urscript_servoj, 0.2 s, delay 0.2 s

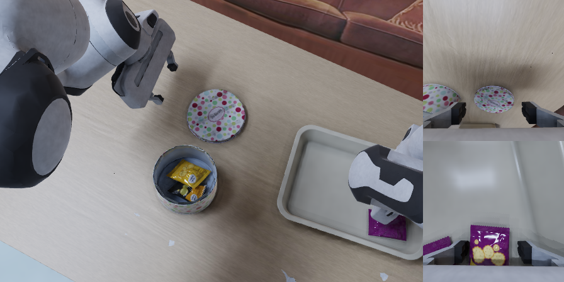R joints -14 40 12 -112 -12 150 -35, 604 -236 15, -1 3 -100, 100 -7 -1, 67. L joints 7 31 7 -113 -47 130 -5, 586 293 95, 7 -51 -85, 99 14 0, 78. Camera 173 -25 873, 38 19 -90, 44 -90 0
servoj([-0.2419, 0.7030, 0.2065, -1.9581, -0.2162, 2.6253, -0.6044]) # right
rq_move(37) # right
servoj([0.1168, 0.5365, 0.1222, -1.9765, -0.8270, 2.2615, -0.0844]) # left
rq_move(0) # left

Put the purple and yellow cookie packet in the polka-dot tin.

servoj([-0.2137, 0.7046, 0.1783, -1.9588, -0.2393, 2.6408, -0.5684]) # right
rq_move(52) # right
rq_move(2) # left
